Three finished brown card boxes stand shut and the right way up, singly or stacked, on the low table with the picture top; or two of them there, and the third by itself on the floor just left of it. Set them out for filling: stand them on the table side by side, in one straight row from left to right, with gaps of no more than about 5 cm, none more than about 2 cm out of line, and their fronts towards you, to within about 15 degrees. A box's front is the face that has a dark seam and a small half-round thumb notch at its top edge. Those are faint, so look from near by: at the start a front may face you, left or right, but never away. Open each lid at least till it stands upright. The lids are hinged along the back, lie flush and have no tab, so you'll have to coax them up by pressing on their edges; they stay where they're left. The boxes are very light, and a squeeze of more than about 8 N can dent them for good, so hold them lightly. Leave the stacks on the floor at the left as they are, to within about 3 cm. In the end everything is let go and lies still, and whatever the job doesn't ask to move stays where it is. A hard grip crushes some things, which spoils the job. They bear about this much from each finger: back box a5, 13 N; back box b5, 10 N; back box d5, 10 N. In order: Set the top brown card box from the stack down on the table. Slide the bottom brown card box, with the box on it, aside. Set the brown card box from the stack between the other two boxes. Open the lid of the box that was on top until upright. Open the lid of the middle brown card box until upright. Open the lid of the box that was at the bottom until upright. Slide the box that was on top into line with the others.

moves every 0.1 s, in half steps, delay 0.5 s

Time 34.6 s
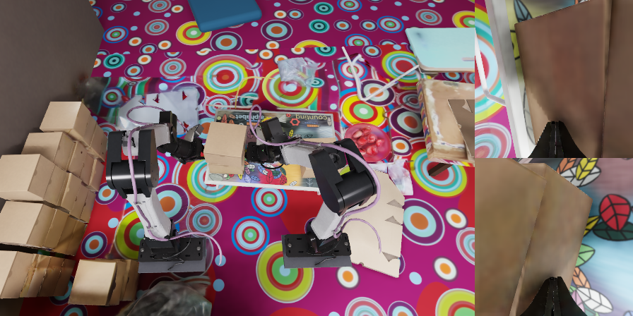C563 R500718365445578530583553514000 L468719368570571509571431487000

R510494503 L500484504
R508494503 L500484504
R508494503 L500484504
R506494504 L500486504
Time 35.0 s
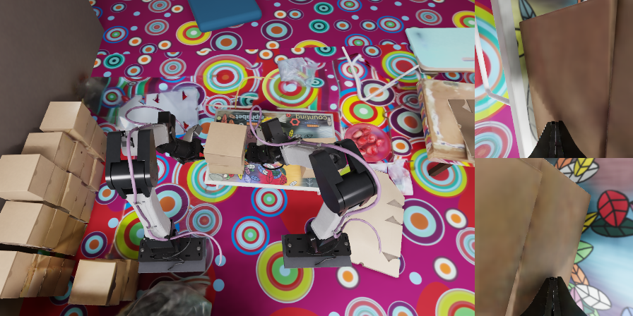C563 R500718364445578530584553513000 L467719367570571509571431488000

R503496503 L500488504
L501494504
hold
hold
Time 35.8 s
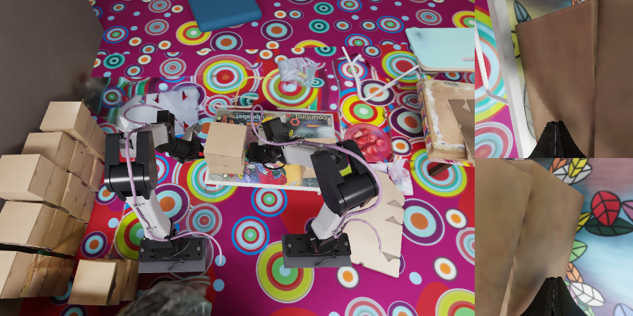C563 R501718364446579530584553513000 L467717368570571511571431486000

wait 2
R511496496 L490498495
R523494493 L479494491
R528484489 L472482489
R527484481 L473470491
R521478483 L478460500
R517472489495496498500 L481456505
R506448493481502495500 L490438508496506512500
R494420496468508495500 L500420506492510524500
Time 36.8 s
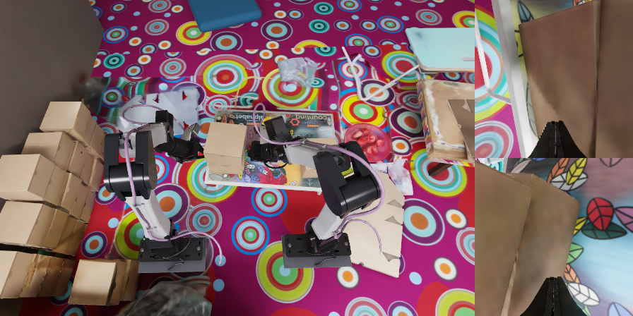C563 R504715366446577533584553513000 L465717367570571511571431487000

R489404494458514493500 L505406507491512538500
R492410479447518491500 L508406499487512544500
R496428461437520486500 L503416490480508548500
R497444454429522483500 L495424487475504551500
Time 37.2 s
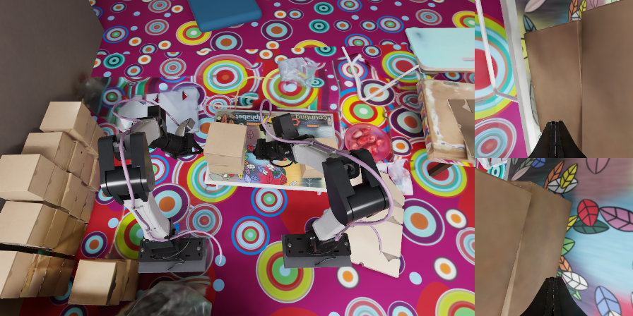C563 R507707366447579531584552512000 L462707371569572513573433485000

R503486452440516483500 L488464479475500540500
R509516451453512484500 L482510475472496528500
R512538453466508485500 L477546468470494518500
R507536467476504488500 L481546478475496514500
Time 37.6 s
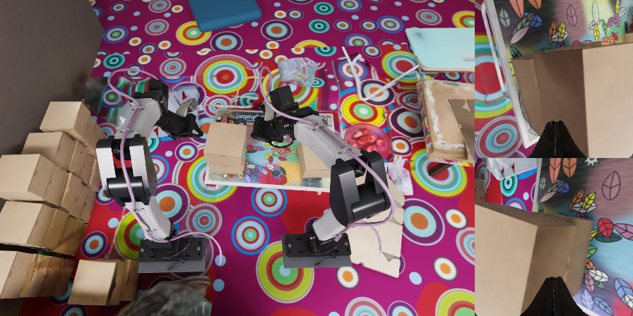C563 R504687371448581527584554502000 L465690377558581511580445477000

R501530480484502491500 L487536488483496511500
R499528487487502494500 L489532494487498510500
R499522492490502495500 L490528495490498506500
R499514496495502498500 L492518497495498504500
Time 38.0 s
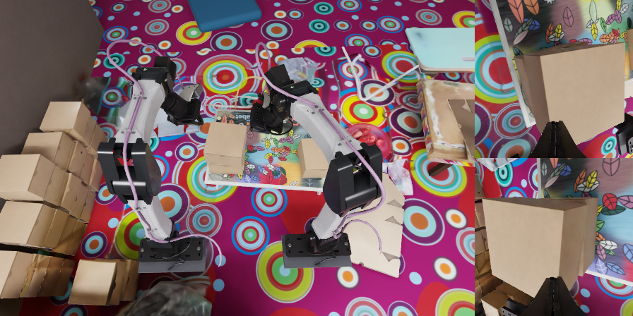C563 R505681367453587514586549487000 L466681375548588507586455477000

R499508498 L497508497
R499504498
R500504500 L501498504
L501496504
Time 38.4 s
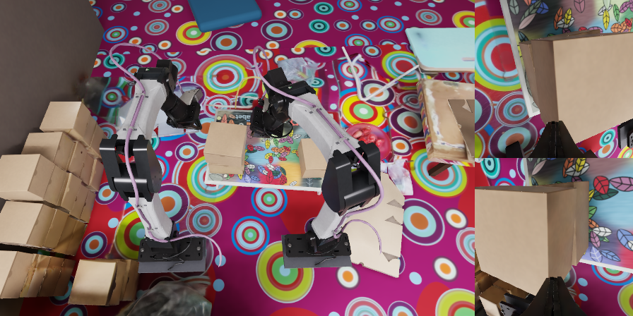C563 R505684365455589509587546483000 L464684374544590502588457481000

L501496504
L501496504
L503496501
L501496502
